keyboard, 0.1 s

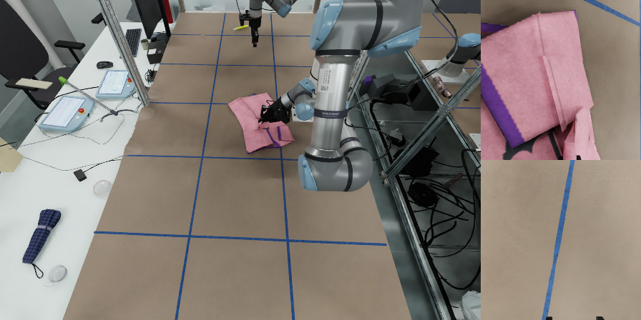R 82 860 1549, 0 100 0, -13 0 99, 44. L 100 942 927, -64 77 5, -76 -64 6, 12. Camera 1001, -1 81 58, 100 1 0

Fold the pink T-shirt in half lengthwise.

L> a3 r9 l1 x12
